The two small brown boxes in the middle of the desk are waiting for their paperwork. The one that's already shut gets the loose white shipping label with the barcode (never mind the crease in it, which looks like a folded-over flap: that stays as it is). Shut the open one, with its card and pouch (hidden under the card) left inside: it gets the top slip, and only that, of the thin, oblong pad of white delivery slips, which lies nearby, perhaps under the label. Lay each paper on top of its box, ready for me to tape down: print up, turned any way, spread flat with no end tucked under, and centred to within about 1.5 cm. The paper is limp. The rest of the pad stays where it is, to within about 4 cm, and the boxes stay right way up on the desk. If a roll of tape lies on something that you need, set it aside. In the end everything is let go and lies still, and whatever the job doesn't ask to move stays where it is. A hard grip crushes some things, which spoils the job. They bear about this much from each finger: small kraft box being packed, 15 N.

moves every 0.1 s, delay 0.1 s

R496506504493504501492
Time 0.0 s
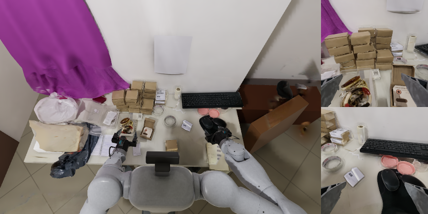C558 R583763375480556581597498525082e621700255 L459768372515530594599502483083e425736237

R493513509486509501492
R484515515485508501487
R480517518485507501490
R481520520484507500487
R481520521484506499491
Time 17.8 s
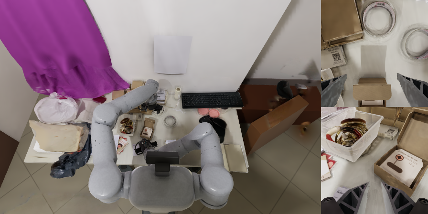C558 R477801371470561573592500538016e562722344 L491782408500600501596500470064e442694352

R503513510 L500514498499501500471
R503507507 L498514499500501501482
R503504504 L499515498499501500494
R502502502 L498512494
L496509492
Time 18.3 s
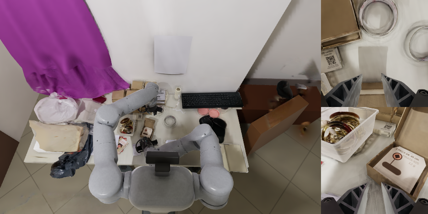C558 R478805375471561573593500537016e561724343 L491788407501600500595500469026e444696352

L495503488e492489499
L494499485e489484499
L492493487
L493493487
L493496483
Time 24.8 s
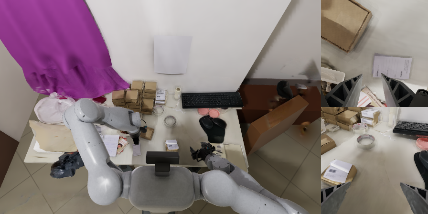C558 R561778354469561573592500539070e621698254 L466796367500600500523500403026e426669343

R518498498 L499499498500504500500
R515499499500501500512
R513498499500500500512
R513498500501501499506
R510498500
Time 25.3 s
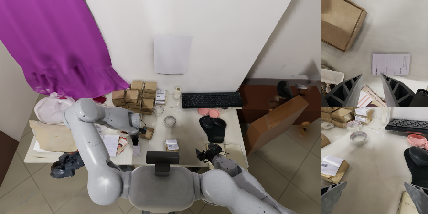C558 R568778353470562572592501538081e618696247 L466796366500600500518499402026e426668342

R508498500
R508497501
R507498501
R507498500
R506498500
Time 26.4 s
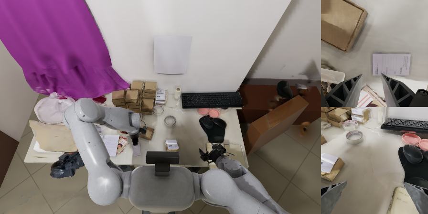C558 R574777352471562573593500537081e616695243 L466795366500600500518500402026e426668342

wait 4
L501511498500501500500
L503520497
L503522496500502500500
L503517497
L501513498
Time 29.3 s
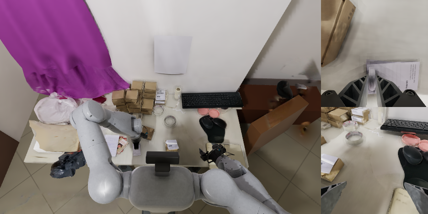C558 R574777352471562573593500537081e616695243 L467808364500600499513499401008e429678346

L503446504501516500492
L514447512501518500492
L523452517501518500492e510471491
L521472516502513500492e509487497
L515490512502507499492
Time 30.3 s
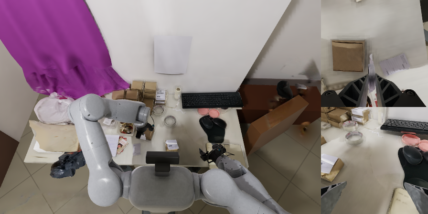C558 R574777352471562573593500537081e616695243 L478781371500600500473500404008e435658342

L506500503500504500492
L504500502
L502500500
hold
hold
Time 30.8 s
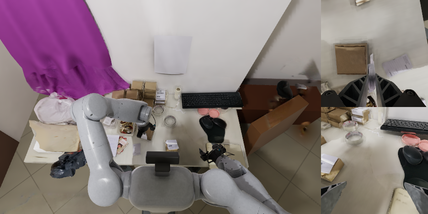C558 R574777352471562573593500537081e616695243 L479781372500600500470500405008e437658343

hold
hold
hold
hold
hold
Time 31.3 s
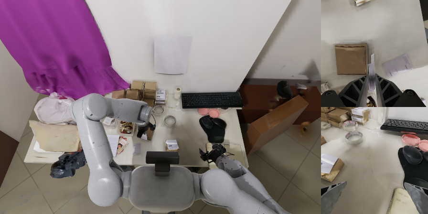C558 R574777352471562573593500537081e616695243 L480781372500600500469500405008e437658343

hold
hold
hold
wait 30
L505511508
L509522515
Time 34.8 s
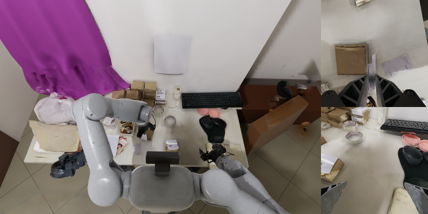C558 R574777352471562573593500537081e616695243 L480781373500600500469500405008e438659343

L510525521
L509522525
L509514526
L508508523
L507511520
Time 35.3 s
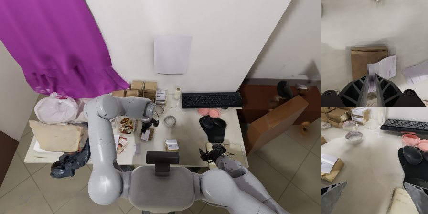C558 R574777352471562573593500537081e616695243 L485790384500600500469500405008e446669349

L505515515e506520506
L503514509e503518505
L503512506
L502510506
L502509504
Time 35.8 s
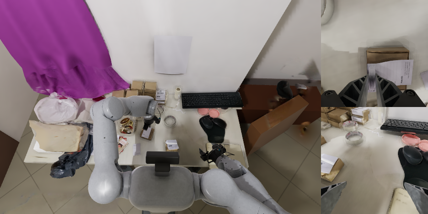C558 R574777352471562573593500537081e616695243 L487796391500600500469500405008e449676351

L501507503
L500507502
L500507501
L500507501
L499506500
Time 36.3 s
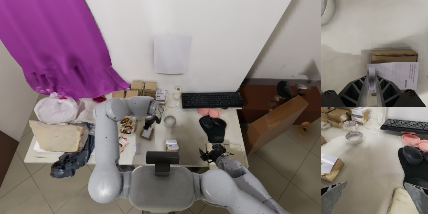C558 R574777352471562573593500537081e616695243 L488799393500600500469500405008e451679352

L498506500
L499504499
L499502500
hold
hold
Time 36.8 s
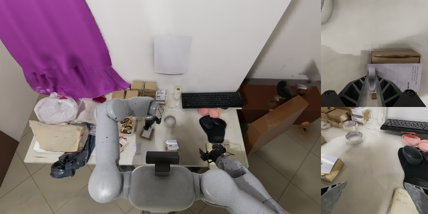C558 R574777352471562573593500537081e616695243 L488801393500600500469500405008e451681352

hold
hold
L499501499500500500514
L499500500500500500508
hold
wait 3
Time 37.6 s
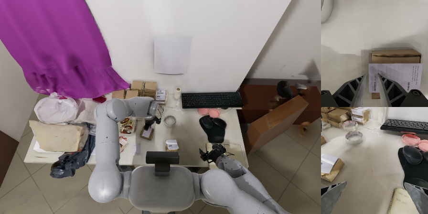C558 R574777352471562573593500537081e616695243 L488801393500600500469500405016e450680352

hold
L497485497
L494470494
L485460488501500500513
L478457480501500500513
L474471476501499500525
L473485478501499500519e466484484
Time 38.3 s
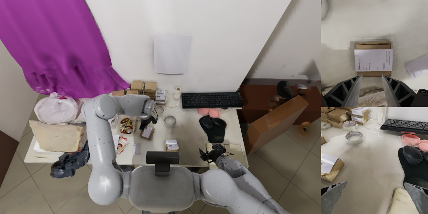C558 R574777352471562573593500537081e616695243 L482788386500600499468499405027e443668348

L473492475499500500509e467490485
L484494484
L483494485501499499518
L478493480501500500518
L473493475500499500509
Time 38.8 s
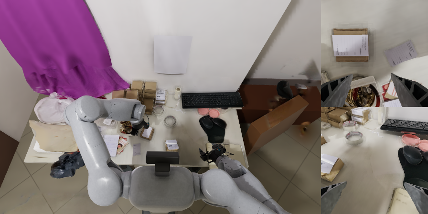C558 R574777352471562573593500537081e616695243 L471783376500600500468500405054e430662342

L483494485
L482495484500499500517
L480494482501500500517
L479494481500500500509
L484494485
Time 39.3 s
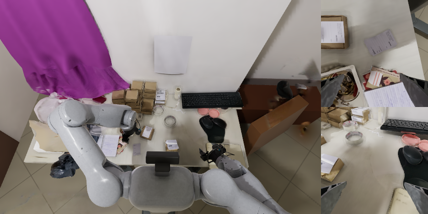C558 R574777352471562573593500537081e616695243 L459780365500600500468500405079e419657333

L490496491e487500488
L492497492e488501490
L492497493
L493497493
L494498494
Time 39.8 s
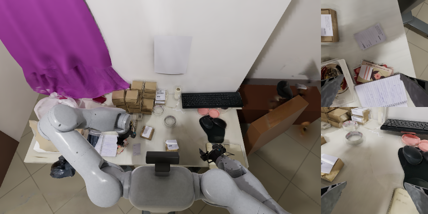C558 R574777352471562573593500537081e616695243 L453779360500600500468500405079e414656327

L495498495
L495498496
L495498496
L495498495
L497499497
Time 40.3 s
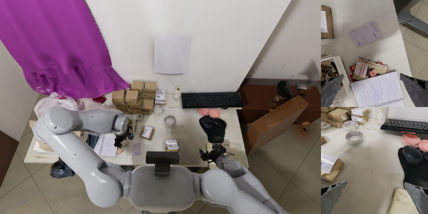C558 R574777352471562573593500537081e616695243 L450778357500600500469500405079e411655324

L500499499
hold
hold
hold
hold
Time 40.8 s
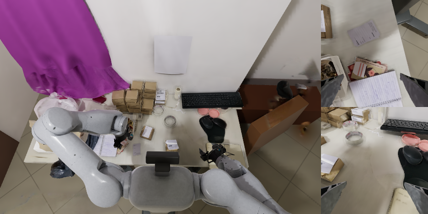C558 R574777352471562573593500537081e616695243 L450778357500600500469500405079e411655323

hold
hold
hold
hold
hold
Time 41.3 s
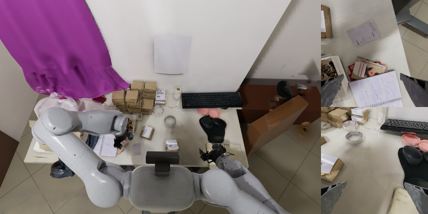C558 R574777352471562573593500537081e616695243 L450778357500600500468500405079e411655323

hold
hold
hold
hold
hold
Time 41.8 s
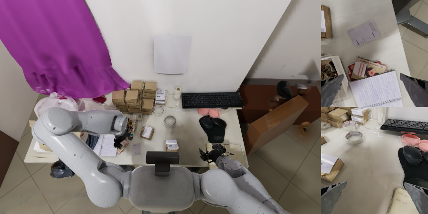C558 R574777352471562573593500537081e616695243 L450778357500600500469500405079e411655323

done
